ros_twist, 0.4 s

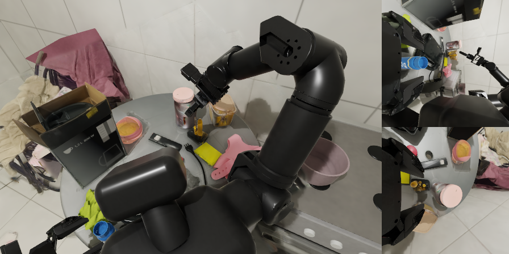R 480 -337 189, 53 -3 -85, 25 -95 19, 82. L 196 166 163, 25 -92 -32, -97 -26 0, 82. Camera -111 20 808, 60 -33 -73, -50 -87 -1

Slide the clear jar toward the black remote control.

right_twist: {linear: {x: 0.132, y: 0.003, z: -0.155}, angular: {x: 0.56, y: -0.10, z: -0.68}}
right_gripper: {position: 0.082}
left_twist: {linear: {x: 0.000, y: 0.000, z: 0.000}, angular: {x: 0.00, y: 0.00, z: 0.00}}
left_gripper: {position: 0.082}
